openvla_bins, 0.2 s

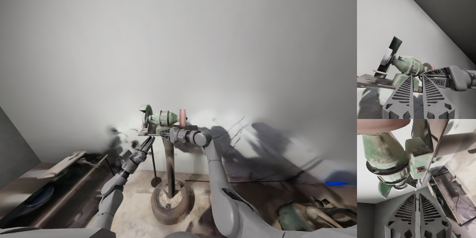R -128 106 761, -79 1 62, 6 100 6, 10. L -190 137 725, 46 -68 56, 76 -1 -64, 29. Base. Camera 490, 0 -91 -41

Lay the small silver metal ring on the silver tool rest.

129 131 130 123 130 130 13 131 122 128 130 130 126 61 128 128 128
